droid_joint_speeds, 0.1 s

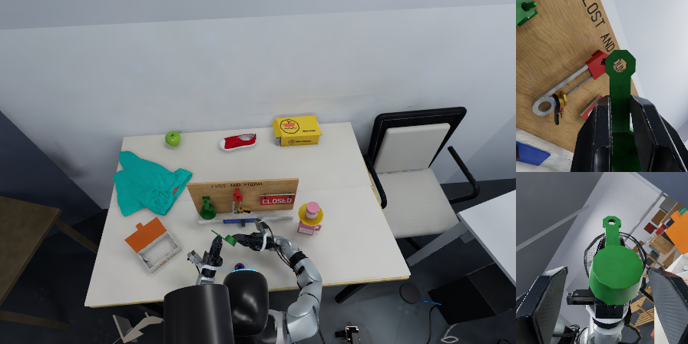R joints -55 -26 42 33 92 33 67, 290 40 168, 1 90 44, 53 37 -77, 60. L joints 0 30 -20 -27 -79 -18 -11, 290 102 188, 84 -33 42, -53 -37 77, 14. Camera -82 -23 1177, 55 -2 -84, -5 -100 -1

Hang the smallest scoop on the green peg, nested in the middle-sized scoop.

[0.04, -0.14, 0.06, 0.27, -0.14, -0.01, 0.48, 0.25, -0.16, 0.31, 0.12, -0.17, 0.36, 0.10, 0.79, 1.00]
